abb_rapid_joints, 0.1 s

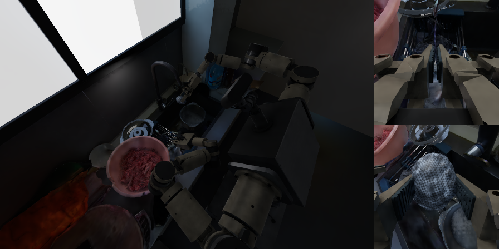R joints 34 74 24 -44 104 67 -24, 565 -135 374, 20 69 -69, 72 -58 -37, 45. L joints -50 103 22 -103 -48 93 -125, 450 112 299, 74 4 -67, 5 -100 0, 3. Camera 130 418 1132, 32 -45 -84, -82 -58 0
T_ROB_R: MoveAbsJ [34.4,73.7,24.2,-43.9,103.8,67.2,-24.4], vmax, fine, tool0;
T_ROB_R: g_MoveTo 45.1;
T_ROB_L: MoveAbsJ [-50.5,102.8,22.1,-102.6,-48.0,92.6,-125.3], vmax, fine, tool0;
T_ROB_L: g_MoveTo 3.1;

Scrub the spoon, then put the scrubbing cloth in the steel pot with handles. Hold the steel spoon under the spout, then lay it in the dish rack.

T_ROB_R: g_MoveTo 0.0;
T_ROB_L: MoveAbsJ [-48.4,103.3,24.4,-100.7,-46.5,91.7,-126.5], vmax, fine, tool0;
T_ROB_L: g_MoveTo 0.0;
